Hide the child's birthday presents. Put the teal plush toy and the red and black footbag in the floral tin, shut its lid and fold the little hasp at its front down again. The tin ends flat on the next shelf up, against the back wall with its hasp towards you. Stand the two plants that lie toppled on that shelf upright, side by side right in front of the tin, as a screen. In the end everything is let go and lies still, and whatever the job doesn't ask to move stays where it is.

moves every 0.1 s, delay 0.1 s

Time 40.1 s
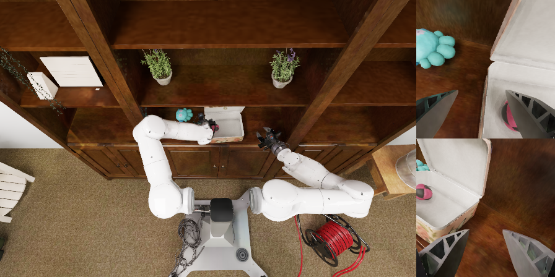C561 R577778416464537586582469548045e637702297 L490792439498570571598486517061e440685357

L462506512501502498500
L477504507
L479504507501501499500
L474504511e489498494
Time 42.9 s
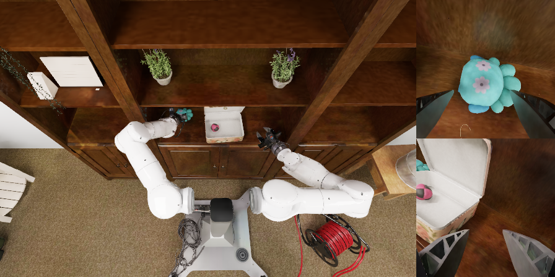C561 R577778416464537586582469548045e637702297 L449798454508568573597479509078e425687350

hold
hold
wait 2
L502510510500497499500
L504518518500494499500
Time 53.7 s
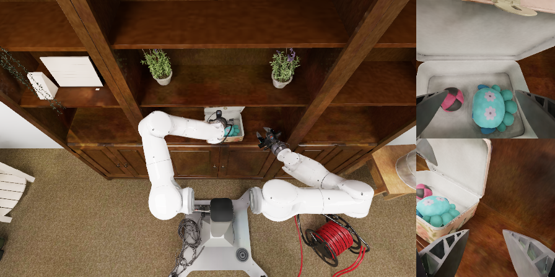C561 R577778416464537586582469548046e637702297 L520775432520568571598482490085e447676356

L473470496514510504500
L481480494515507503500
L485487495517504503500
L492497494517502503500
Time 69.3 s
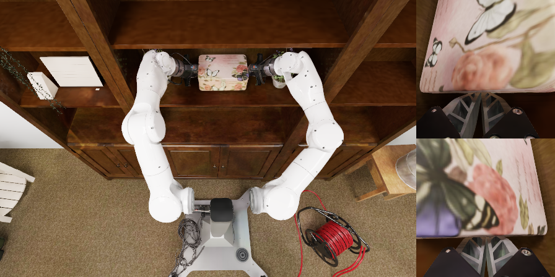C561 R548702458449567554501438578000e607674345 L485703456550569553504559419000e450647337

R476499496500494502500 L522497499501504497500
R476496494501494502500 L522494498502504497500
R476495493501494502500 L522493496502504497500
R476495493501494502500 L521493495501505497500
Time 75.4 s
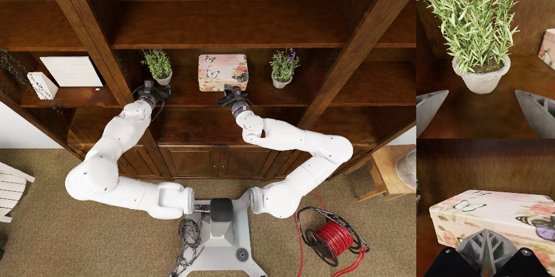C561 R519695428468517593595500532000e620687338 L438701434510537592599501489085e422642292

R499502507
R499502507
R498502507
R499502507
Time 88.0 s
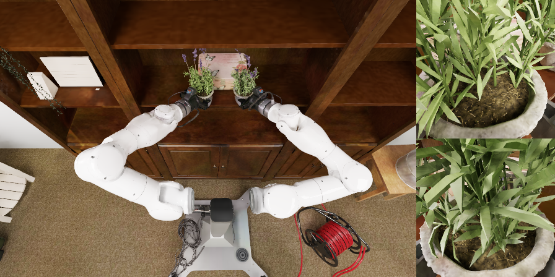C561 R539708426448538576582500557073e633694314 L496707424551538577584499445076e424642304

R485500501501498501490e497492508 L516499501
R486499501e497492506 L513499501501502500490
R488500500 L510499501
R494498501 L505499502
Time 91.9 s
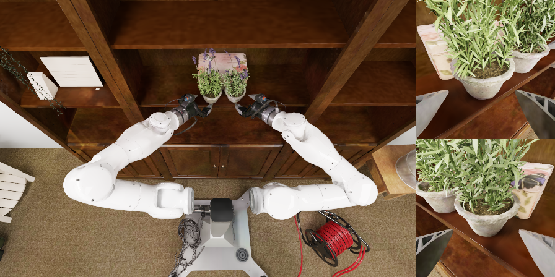C561 R540704412445537575581500559086e636697303 L495703411553537576582500443086e418645290

R503497494 L496498494e493506493
R501498496 L498499496e494505496
R500499498
hold
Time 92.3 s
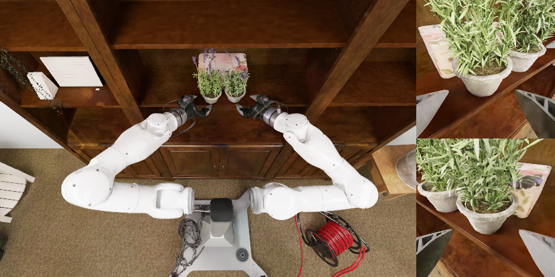C561 R542703411445537575581500559086e636698302 L494702409554537576582499442086e417647287

hold
hold
hold
hold
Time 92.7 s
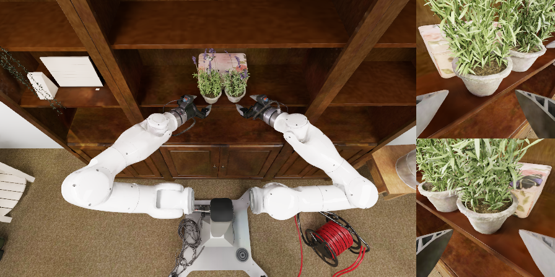C561 R542703411445537575580500559086e636698302 L494702409554537576582500442086e417647287

hold
hold
hold
hold
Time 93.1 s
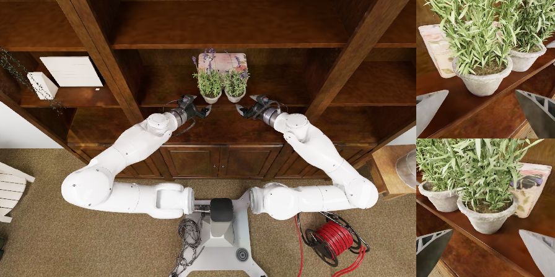C561 R541703410445537575580500559086e636698302 L494702409554537576582500442086e417647287

hold
hold
hold
hold
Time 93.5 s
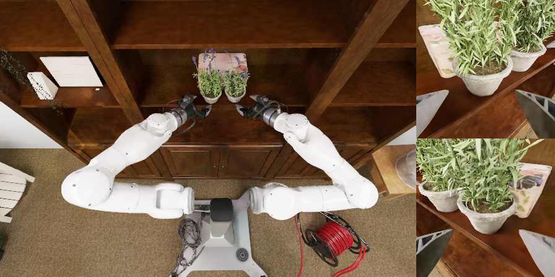C561 R541703410445537575580500559086e636698302 L494702409554538576582500442086e417647287

done
